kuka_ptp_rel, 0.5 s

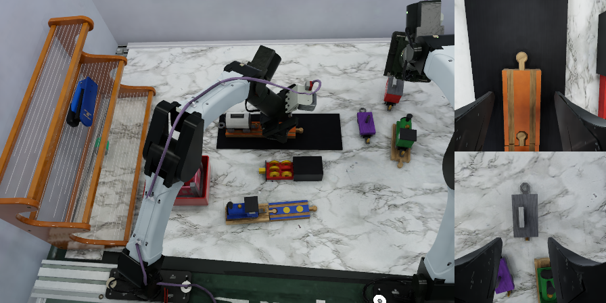R joints 3 116 100 -34 11 12, 521 -301 123, 63 -16 -76, -23 -97 1, 55. L joints -29 136 114 -48 34 56, 424 -10 30, -2 -63 -77, -100 2 2, 70. Camera -128 5 865, 49 14 -86, 8 -99 -12

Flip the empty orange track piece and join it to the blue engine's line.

R: GRIP(56.4)
L: PTP_REL {A1 -0.01, A2 0.15, A3 0.15, A4 -0.01, A5 -0.01, A6 -0.02}
L: GRIP(70.4)
